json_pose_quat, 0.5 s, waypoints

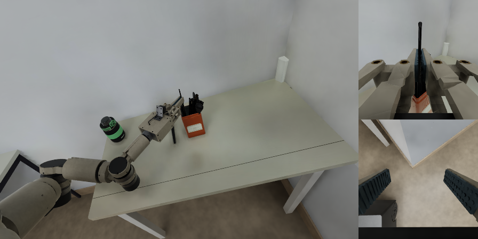R 449 -434 -202, 41 -2 -91, -1 -100 2, 76. L 677 353 219, 100 -7 -7, -7 -100 -1, 4. Base. Head 32 50. Camera 297 22 624, 51 49 -70, 48 -84 -25
{"right": {"position": [0.449, -0.434, -0.202], "rotation": [0.012, 0.978, -0.001, 0.209], "gripper": 0.076}, "left": {"position": [0.677, 0.353, 0.219], "rotation": [0.020, 0.731, -0.028, 0.681], "gripper": 0.004}, "base": [0.000, 0.000, 0.000], "head": [0.560, 0.869]}

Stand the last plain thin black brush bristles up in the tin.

{"right": {"position": [0.449, -0.433, -0.203]}, "left": {"position": [0.684, 0.352, 0.165], "rotation": [0.014, 0.754, -0.033, 0.656], "gripper": 0.000}, "head": [0.554, 0.871]}
